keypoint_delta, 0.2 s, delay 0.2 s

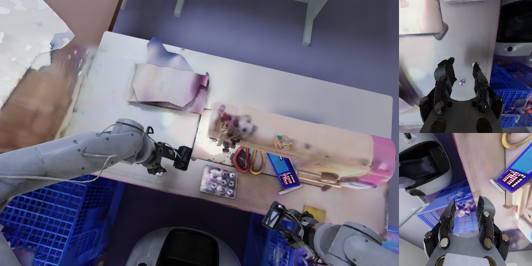R 297 784 -85, -18 98 11, 54 1 84, 49. L -74 860 104, 34 94 -10, -26 -1 -97, 39. Camera 916, 5 97 24, 100 -5 0

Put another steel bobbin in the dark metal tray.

R500500500497500496502500504 L430514533501502498501500507
